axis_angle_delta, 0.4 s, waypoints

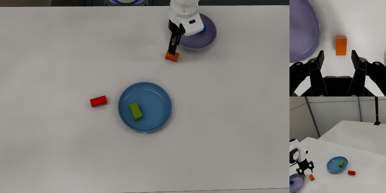R 474 213 70, 1 0 -100, 94 -33 1, 63. Camera 1039 78 859, -40 2 -91, 0 100 2

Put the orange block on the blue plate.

position: 1.1 -0.4 -1.8; rotation: 0.18 0.54 -0.82 0.4; gripper: 6.4
